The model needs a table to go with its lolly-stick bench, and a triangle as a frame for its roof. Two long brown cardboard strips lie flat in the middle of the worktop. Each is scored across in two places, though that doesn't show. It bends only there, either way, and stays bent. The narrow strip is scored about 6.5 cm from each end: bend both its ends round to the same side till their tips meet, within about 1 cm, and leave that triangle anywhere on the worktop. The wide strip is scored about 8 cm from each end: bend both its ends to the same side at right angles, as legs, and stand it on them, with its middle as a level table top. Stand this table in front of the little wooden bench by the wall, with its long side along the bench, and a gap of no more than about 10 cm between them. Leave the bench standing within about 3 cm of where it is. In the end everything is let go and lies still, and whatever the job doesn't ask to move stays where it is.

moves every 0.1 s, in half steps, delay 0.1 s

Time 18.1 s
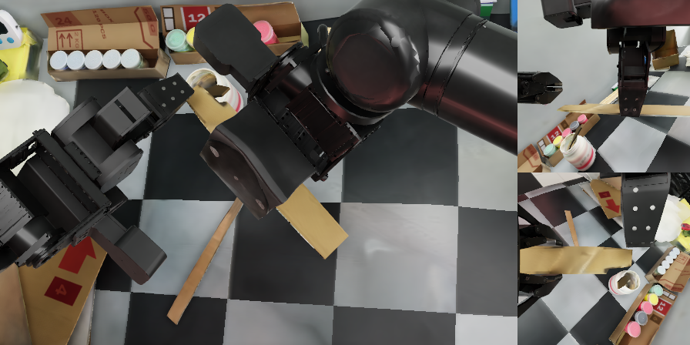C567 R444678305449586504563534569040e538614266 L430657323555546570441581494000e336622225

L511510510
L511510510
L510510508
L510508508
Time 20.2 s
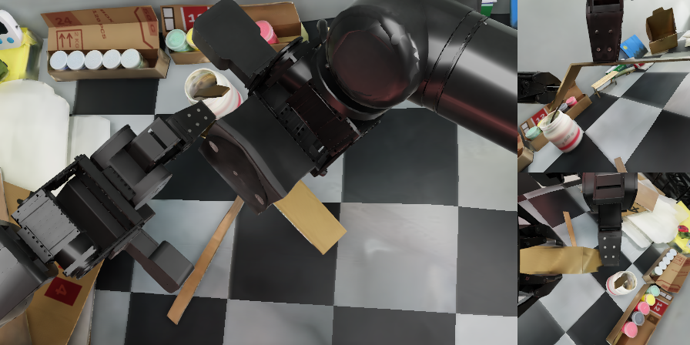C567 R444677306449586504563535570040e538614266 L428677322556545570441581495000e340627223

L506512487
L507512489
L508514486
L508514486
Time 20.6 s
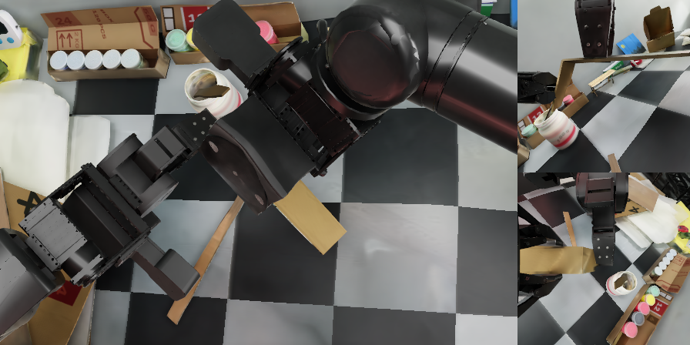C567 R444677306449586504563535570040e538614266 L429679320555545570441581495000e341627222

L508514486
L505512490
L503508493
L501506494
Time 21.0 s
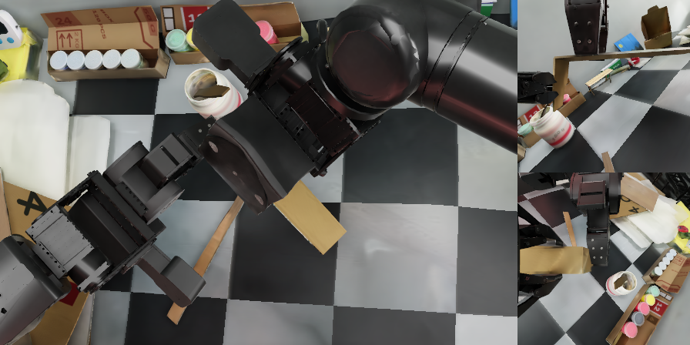C567 R444677306448586504563535570040e538614266 L430681319556545570441581495000e342628221

L501504494
L501504494
L502504496
hold
hold
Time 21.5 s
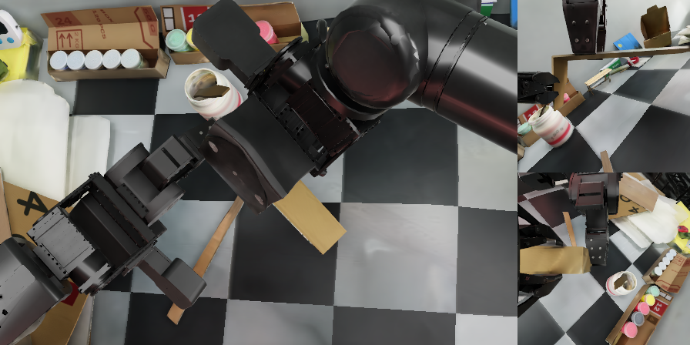C567 R444677306448586504563535570040e538614266 L430681318556545570441581495000e341628221

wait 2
L490494499
L480488498
L468474482
L458462467
L471468476
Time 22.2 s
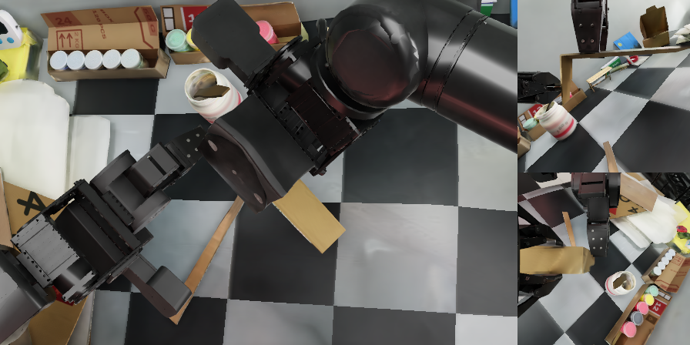C567 R443677306448585504563535570040e538614266 L426680315555546569440580494000e338625219

L497478464
L511480446
L513488449
L527496457
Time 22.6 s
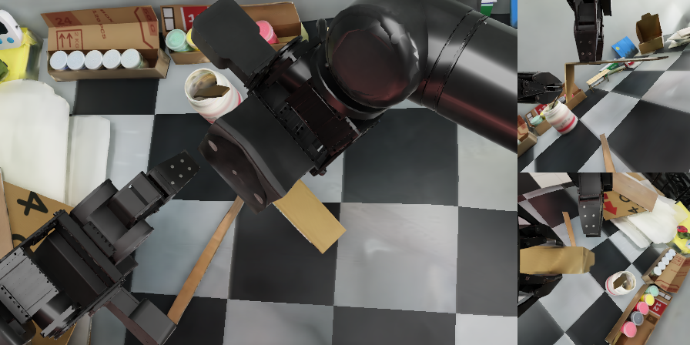C567 R443677306448586504563535570040e538614266 L424676306555546569441580494000e333620214

L540502458
L554508447
L537504465
L538498469
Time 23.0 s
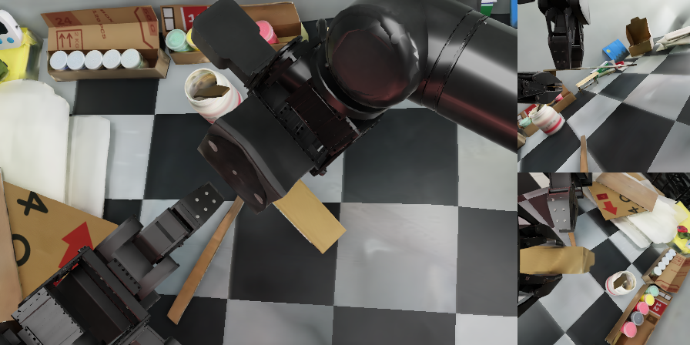C567 R444677306448586504563535570040e538614266 L432678296556546569440580494000e336623209

L545494467
L559496451
L539496468
L540490473
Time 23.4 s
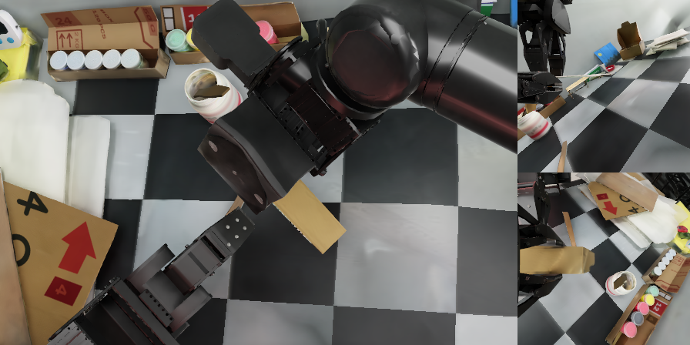C567 R444677306448586504563535570040e538614266 L441679288556546569440580494000e342627205

L549482472
L563480461
L542484476
L546492490
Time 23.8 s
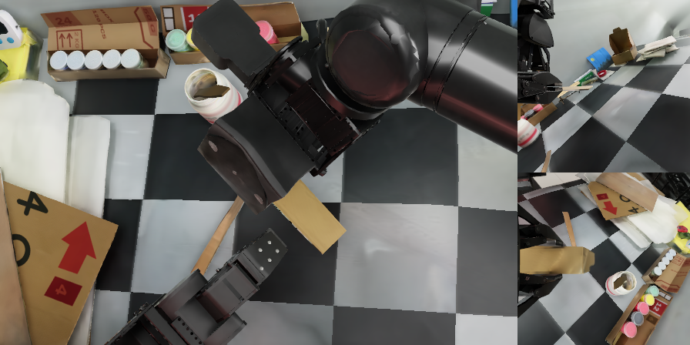C567 R444677306448586504563535570040e538614266 L451677282556546569440580494000e348632201

L559498501
L554502499
L539514521
L538524542
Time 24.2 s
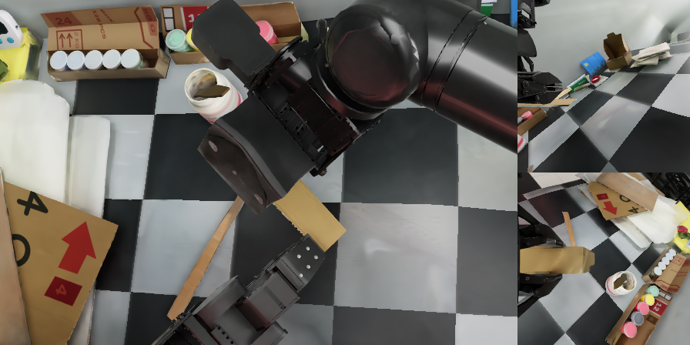C567 R444677306448586504563535570040e538614266 L461677281556546569441581494000e356636201

L517538539
L493552526
L467558518
L456552520
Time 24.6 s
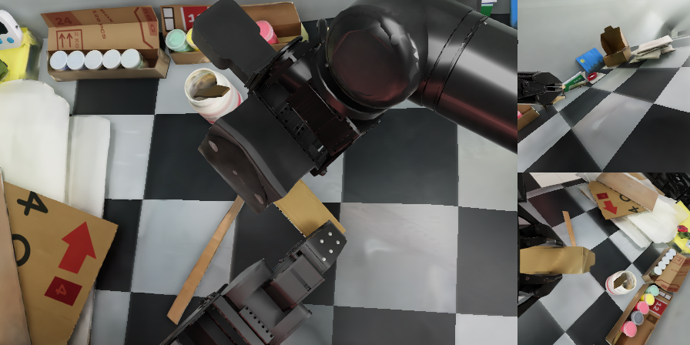C567 R444677306449586504563534570040e538614266 L464685285557545569442581495000e361639204

L446546527
L448534530
L462518526
L469508526
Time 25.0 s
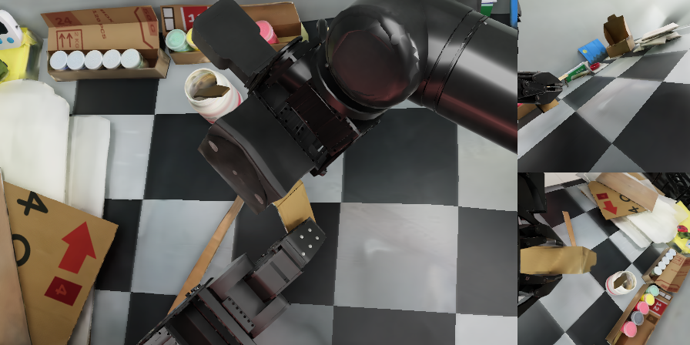C567 R444677306448586504563534570040e538614266 L457693289556546569441581495000e358638205

L472502527
L471500530
L479498523
L482496521
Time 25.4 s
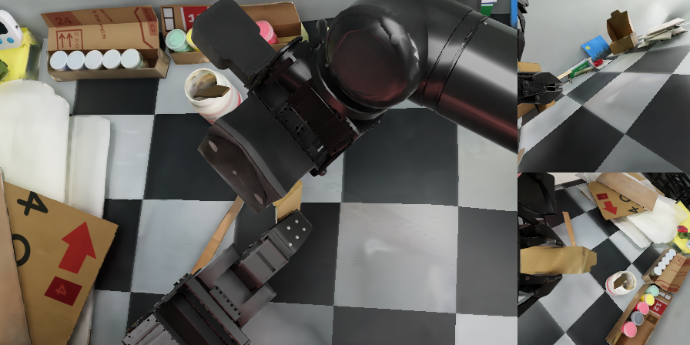C567 R444677306448586504563535570040e538614266 L453694292556546569441581494000e356637206

L482496521
L480494524
L482494523
L482492523
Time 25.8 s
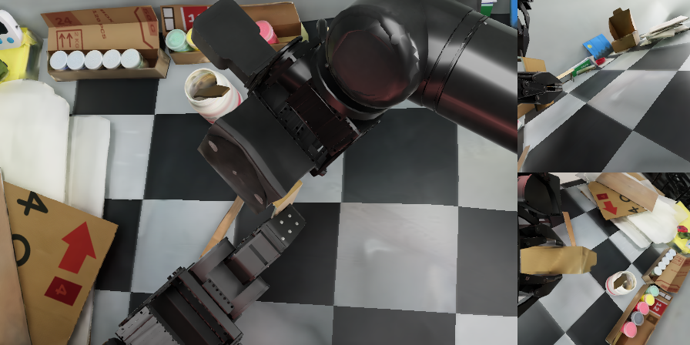C567 R444677306448586504563535570040e538614266 L451694293556546569441580494000e355637207

L484492520
L489492516
L494492513
L495492510
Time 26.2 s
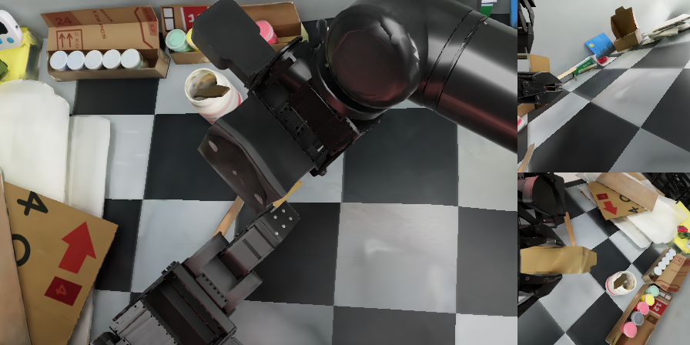C567 R444677306448586504563535570040e538614266 L449694295556546569441580494000e354636208

L495492510
L495494510
L496494509
L497496507
L497496507
L498496504
L498498504
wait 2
R504504502 L499498491501498502540
R508506505 L497498480501498502540
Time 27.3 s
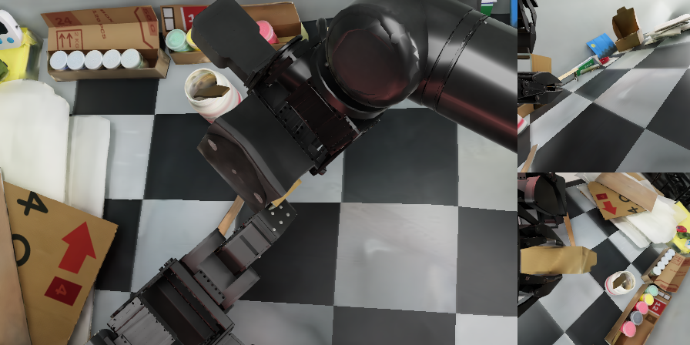C567 R443677306448585504563535570040e538614267 L448693296555546570441580494004e353636208

R522510519501498497490 L485490460497496495537
R534514531501496494490 L469484444491494489519
R539516537503490486490 L469488458483488485507
R531514535506482482490 L478496476477482479500
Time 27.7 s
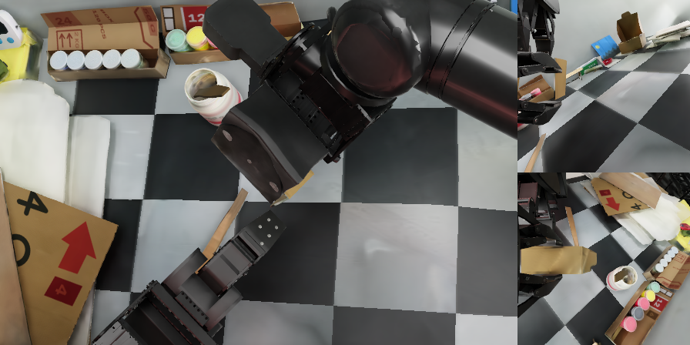C567 R448679309450587502561533572040e538612268 L443691290554545571445583489043e350633203

R521508534507478481490 L484498486476480477500
R522506531507480481490 L485500488476482477500
R521506529506480482490 L489500490476482477500
R521508529506478482490 L487500491476480477500
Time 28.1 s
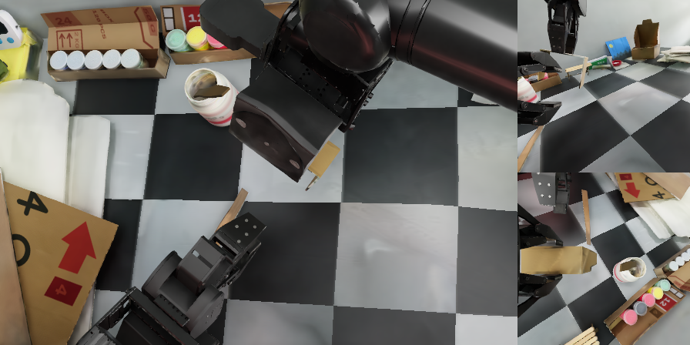C567 R453682315462592499553523581040e534606275 L439689289551548571462587469043e349631198

R521508529507478481490 L489500490476480477500
R522508528507478481490 L490500492476480477500
R521508527507478481490 L489500493478480476500
R522510528507478481490 L489500493478482476500
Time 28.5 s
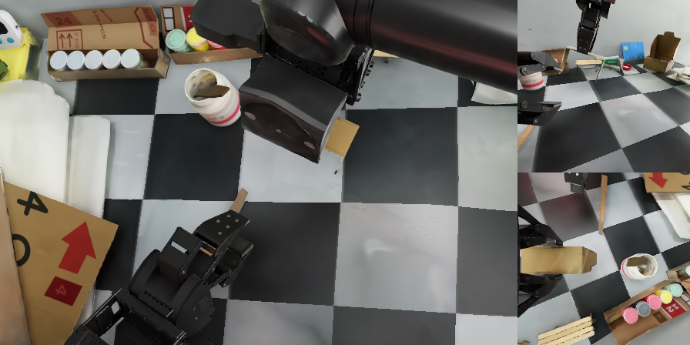C567 R458684319475597497542514590040e529600281 L435689289549551571483585450044e349631194

R520510528507478481490 L489500493476482477500
R522510528507478481490e471460525 L489498493476480477500
R521512527507478481490e469464522 L490498492475480475500
R526514531507478481490 L490500492475480475500
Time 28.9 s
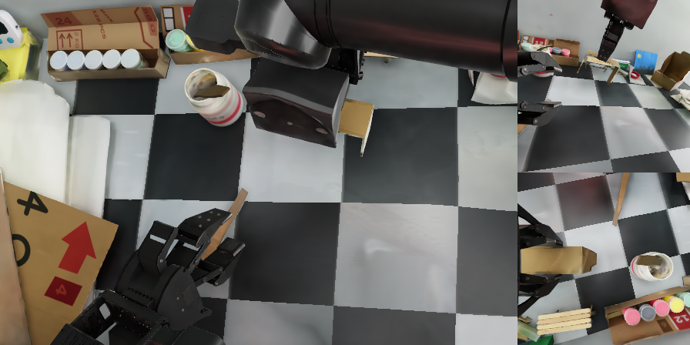C567 R462687323488599497529506596040e523594285 L432688289547554570506577436044e350630191

R518522524505482485490 L490498495479482478500
R514526519504488488490 L493498493480484479500
R507522512503492493490 L495500492486488485500
R501518506 L497500492487490487500
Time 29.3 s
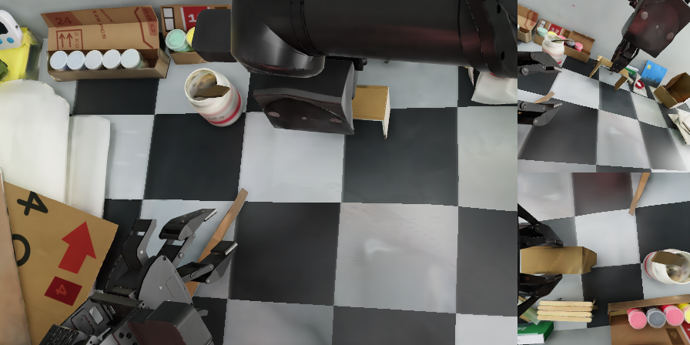C567 R466692327498600500518501598040e518592287 L429687289546557568526565429044e352630187

R499516503 L497502492487492487500
R498516501 L499500494488492489500
R498516501 L499502491489492490500
R497510502 L504502491493496493500
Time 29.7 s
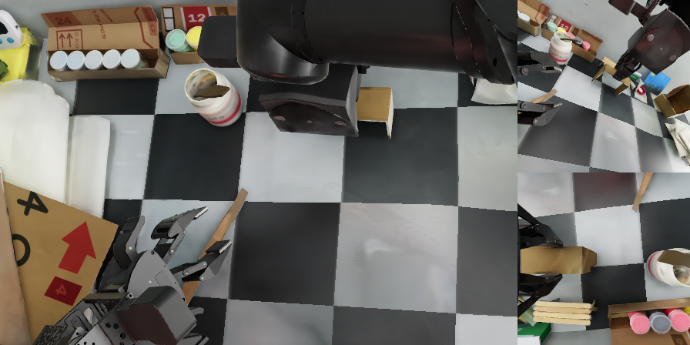C567 R466695328498600500517500599040e517593287 L427687290546558567536557426044e354629185

R498506501 L499502491488492489500
R498504501 L496502493482486483500
L497500495485488483500
L501500494492496491500
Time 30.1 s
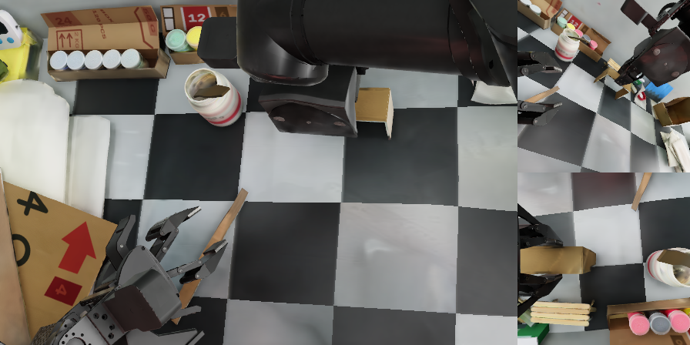C567 R466695328498600500517500599040e516593287 L426686290546560566546548425044e356630183

L505502492
L508504490
L508504490
L508504490
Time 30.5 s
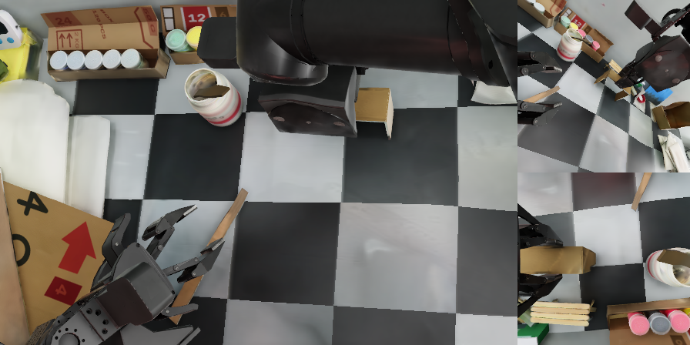C567 R466695328498600500517500599040e516593287 L425686290546560566548545425044e356630183

L507502493
L506502494
L503502498
hold
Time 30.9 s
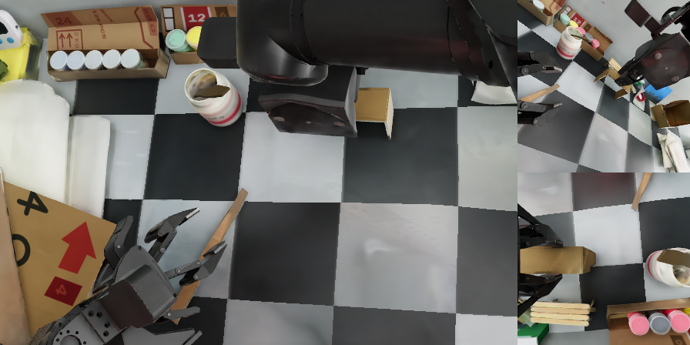C567 R466695328498600500517500599040e516593287 L426686289547560565548545424044e356630183

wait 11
Le500500500
L504500502501498497500e499502503
L509500506500496496500e500504507
L511500510499496494500e499506513
L511500514498494489500e499508517
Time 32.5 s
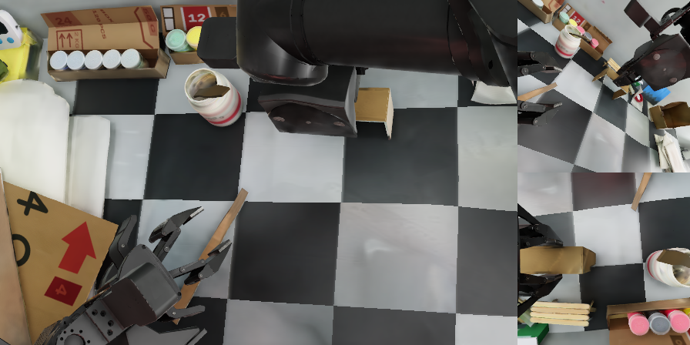C567 R466695328498600500517500599040e516593287 L427686289547559565550543425044e356630184

L512502516497492488500e497508521
L514504519495490489500e497510525
L517506520494490487500e497512530
L520506521493490485500e495512534
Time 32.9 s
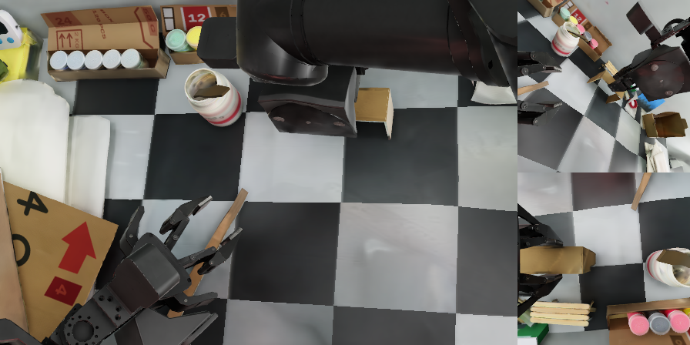C567 R466695328498600500517500599040e516593287 L431687293549556567559535427044e356632188

L519510519492488486500e496512538
L520512521490488487500e497512540
L521514518487488487500e497512544
L519516519486488490500e494510546
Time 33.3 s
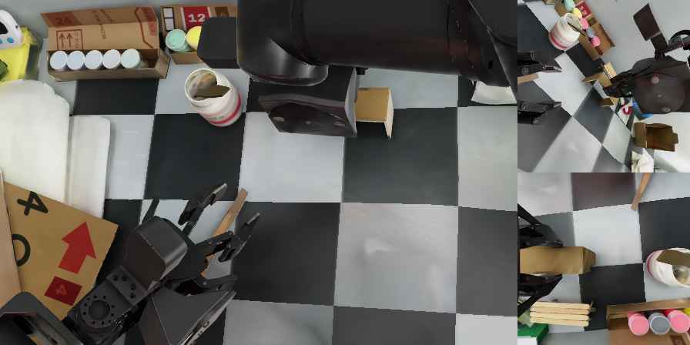C567 R465695328498600500517500599040e516593287 L435689297549555567569523431044e356635196

L517520515485488491500e495508548
L516524514483488492500e494506551
L514526510481488493500e495504553
L511528507481490496500e493502554
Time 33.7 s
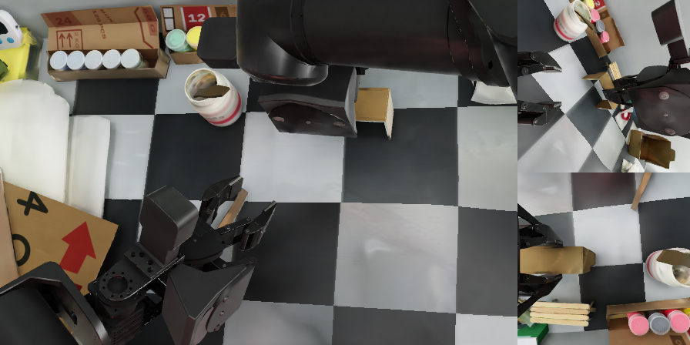C567 R465695328498600500517500599040e516593287 L439693299547560565577508436044e355636206

L508530502478490499500e494500555
L503530498476490503500e496498557
L501528494476492503500e494496558
L496528493477492505500e493492556
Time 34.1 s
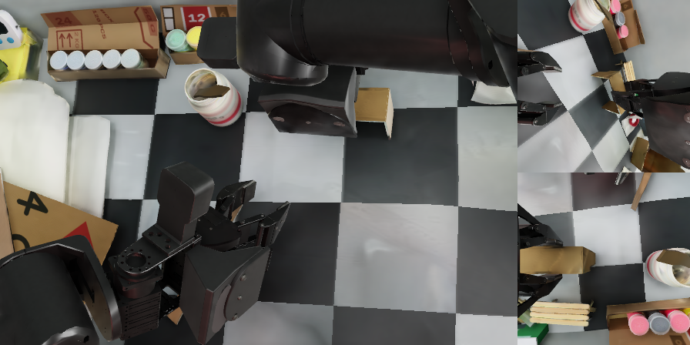C567 R465695328498600500517500599040e516593287 L442698299544569557582496442044e354637217

L491528489476494510500e494490555
L486526485475496513500e494490555
L482520486477496512500e493486554
L476518484476496515500e492482552
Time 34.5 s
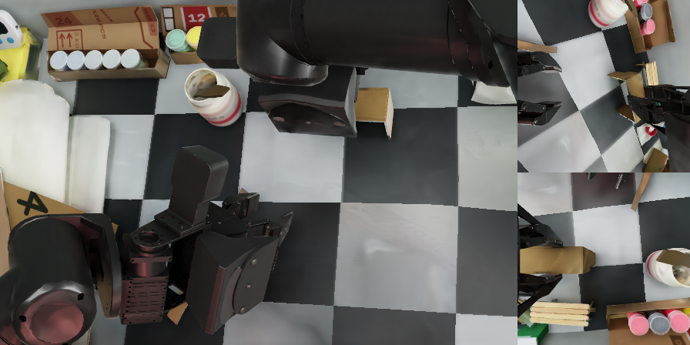C567 R465695328498600500517500599040e516593287 L440703296537581546585491448044e353635228

L472514482477498517500e493482554
L469508484479500515500e493480549
L464504485478500518500e494478546
L463500486480500517500e494478546
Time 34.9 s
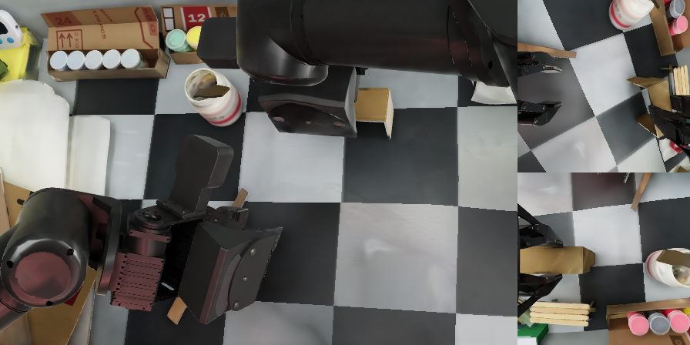C567 R465695328498600500517500599040e516593287 L435706292527591531587491451044e352631238

L462494488482500516500e493476542
L458492489483500518500e494476539
L461488491485502517500e496476538
L461486491485502517500e495476534
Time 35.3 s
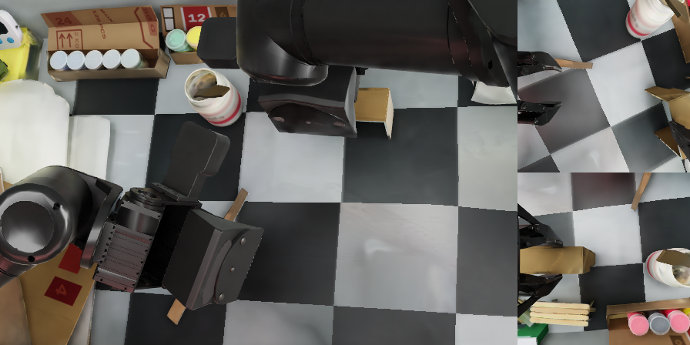C567 R465695328498600500517500599040e516593287 L429704288516597518588494452044e351627247

L462484493486502516500e496478531
L465482496489502512500e495478527
L466482498489502512500e493480523
L469484500490502511500e497482521
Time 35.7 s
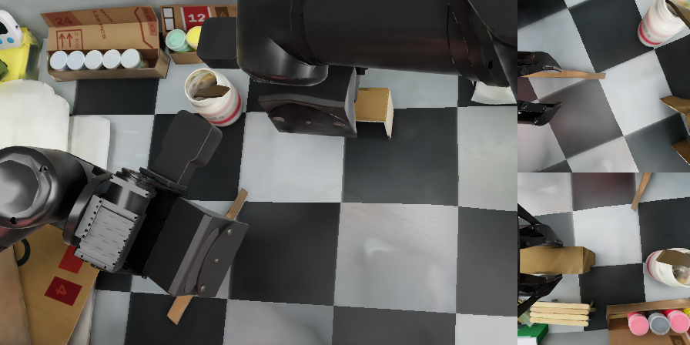C567 R465695328498600500517500599040e516593287 L422700286507599507587497452044e350622253

L474484500492502510500e497484518
L477486500494502509500e495486515
L481490500495500508500e496488512
L484492501e495490508
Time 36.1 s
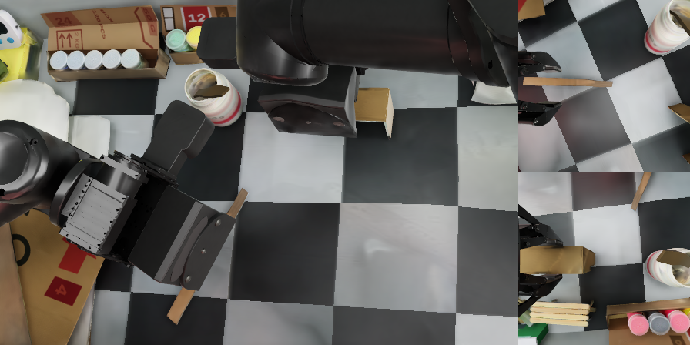C567 R465695328498600500517500599040e516593287 L418697286501600501587499451044e350619256

L490496499e497494502
L494498501e498498501
hold
hold
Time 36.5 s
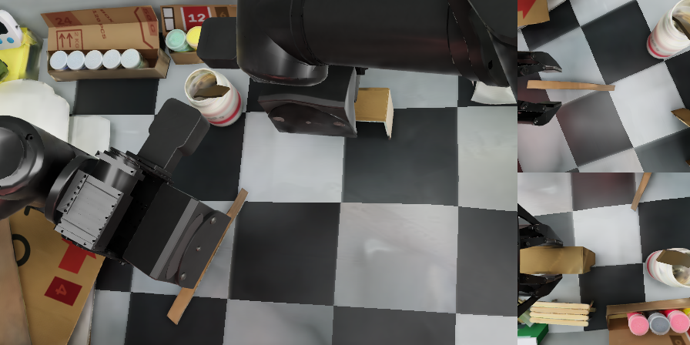C567 R465695328498600500517500599040e516593287 L416697286500600501587500451044e349618257

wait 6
R503502501500500500514 L500506500
R503502501500500500510 L500510500
R503502501500500500508 L499514498
R499500503 L501516497498502501500
L501516497
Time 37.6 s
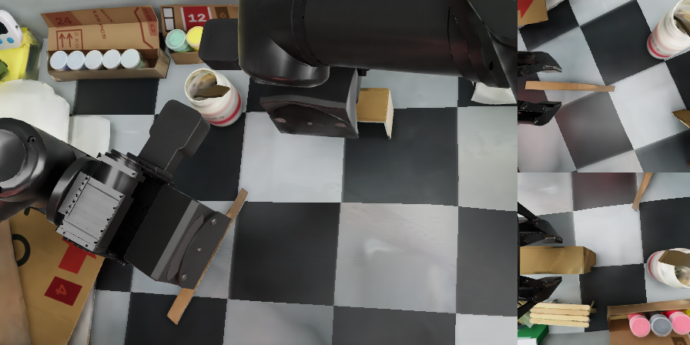C567 R466696328498600500517500599049e516594287 L416698286500600501587500451044e349618257

R498502501 L499516498
R497496499 L499514498e499494506
R499490498 L500516496e499496506
R497484499 L497514499
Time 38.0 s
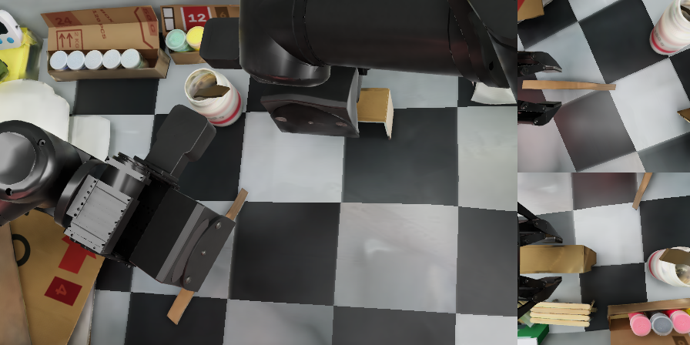C567 R466696328498600500517500599049e516593287 L416701286500600500587500450044e350619257

R498486504 L496510500
R497486502 L498512501
R498484501 L499516498
R498484501 L501516497
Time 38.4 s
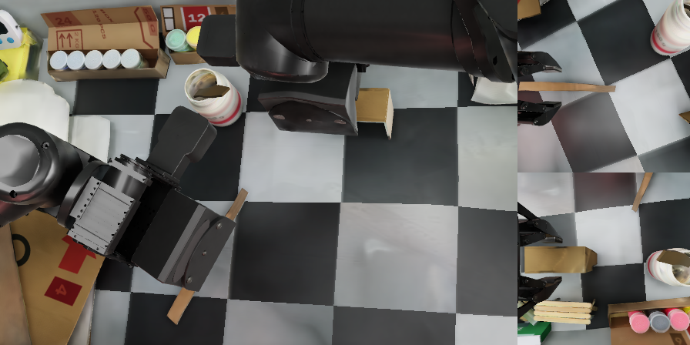C567 R466694328498600500517500599049e517592287 L416703286500600501587501450044e350619258

R498484501 L501516497
R497482499 L501516497
R497482502 L500516496
R497482502 L501516497
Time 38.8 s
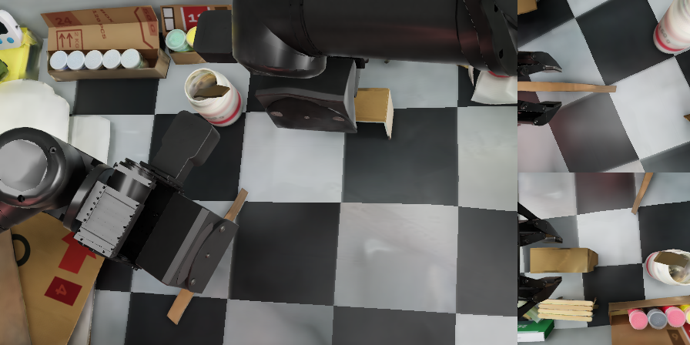C567 R466691328498600500517500599049e518591288 L415705286500600500587501450044e351619257

R498484501 L499518498
R497484502e506502499 L499516498
R497484502e504502500 L501516497500502500500
R494484499 L502516499
